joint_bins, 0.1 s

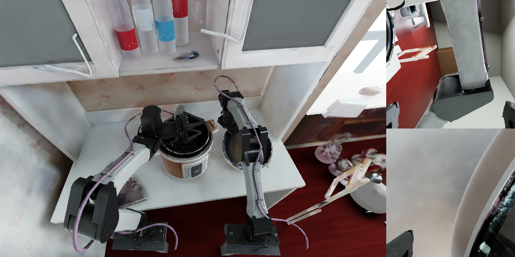R joints 10 142 138 -83 11 61, 485 -173 96, 7 -17 -98, -78 -62 6, 57. L joints -14 79 53 19 65 -75, 311 -3 324, 19 -98 -5, -13 -7 99, 81. Camera -103 9 823, 63 2 -78, 3 -100 0

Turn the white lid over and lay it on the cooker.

128 128 127 129 128 128 162 128 128 128 128 128 128 232
